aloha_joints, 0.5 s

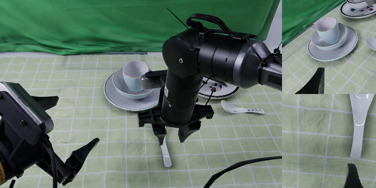R joints 40 112 -89 -5 66 32, 294 -42 91, -1 0 -100, 17 -99 0, 39. L joints -25 54 -18 45 -14 -21, 260 144 178, 77 -52 -37, -62 -73 -29, 99. Camera 16 34 508, 69 -2 -72, 0 -100 3
[-0.428, 0.949, -0.321, 0.788, -0.246, -0.366, 1.00, 0.690, 1.961, -1.553, -0.086, 1.158, 0.559, 0.39]

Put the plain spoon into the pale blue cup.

[-0.428, 0.949, -0.321, 0.788, -0.246, -0.366, 1.00, 0.700, 2.038, -1.384, -0.092, 0.902, 0.581, 0.39]
